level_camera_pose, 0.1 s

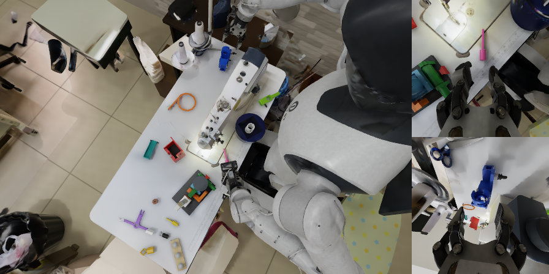R 121 856 700, -31 93 -19, 93 26 -26, 72. L 113 957 68, -15 75 64, 97 -1 23, 36. Camera 1017, 0 97 24, 100 0 0
R530714425469593481593526474072 L528739267485575564597499523036

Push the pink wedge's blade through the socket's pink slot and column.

L529740270488577563598499520036
